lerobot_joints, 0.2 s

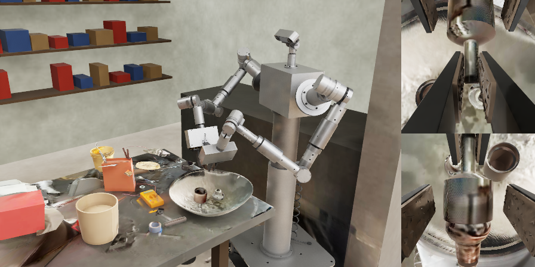R joints 157 -113 -93 -58 34 96 -46, 445 112 152, -2 42 -91, 100 5 0, 59. L joints 55 107 -88 -99 -41 103 45, 442 163 147, 3 -57 -82, -100 -4 0, 12. Camera 1018 1616 884, -32 -88 -34, -94 34 0
{"right_j1.pos": 157.4, "right_j2.pos": -112.7, "right_j3.pos": -92.9, "right_j4.pos": -58.2, "right_j5.pos": 34.5, "right_j6.pos": 96.2, "right_j7.pos": -46.3, "right_grip.pos": 76, "left_j1.pos": 55.3, "left_j2.pos": 106.7, "left_j3.pos": -88.4, "left_j4.pos": -99.1, "left_j5.pos": -41.2, "left_j6.pos": 102.7, "left_j7.pos": 45.4, "left_grip.pos": 15}

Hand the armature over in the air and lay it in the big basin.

{"right_j1.pos": 158.1, "right_j2.pos": -112.5, "right_j3.pos": -92.4, "right_j4.pos": -59.1, "right_j5.pos": 34.5, "right_j6.pos": 97.8, "right_j7.pos": -45.3, "right_grip.pos": 74, "left_j1.pos": 55.1, "left_j2.pos": 106.9, "left_j3.pos": -88.5, "left_j4.pos": -99.4, "left_j5.pos": -41.2, "left_j6.pos": 102.4, "left_j7.pos": 45.1, "left_grip.pos": 0}
